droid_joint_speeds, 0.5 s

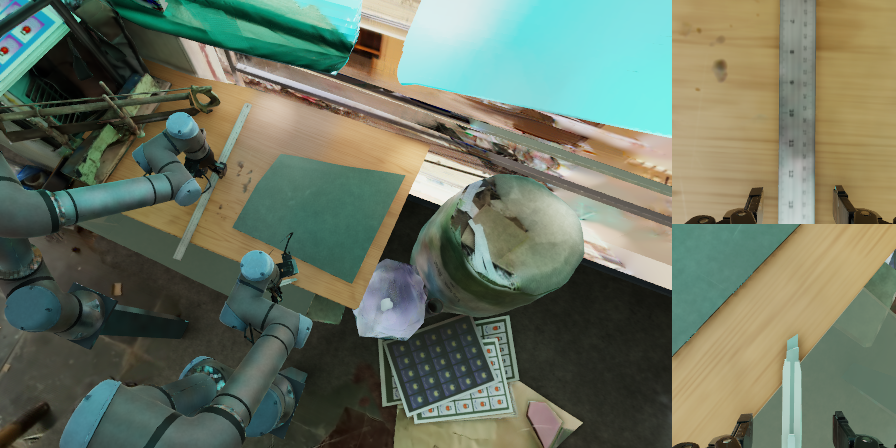R joints 89 -94 145 -141 -90 229, 320 -203 32, 0 0 -100, -76 -65 -1, 61. L joints 62 -61 102 -130 -90 -31, 595 166 25, 0 0 -100, -7 100 0, 54. Camera 212 -455 1273, 28 11 -95, 38 -93 0

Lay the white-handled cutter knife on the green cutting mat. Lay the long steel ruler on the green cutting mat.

[0.00, 0.03, 0.00, -0.02, 0.00, 0.00, 0.41, 0.00, 0.01, 0.00, -0.02, 0.00, 0.00, 0.38]
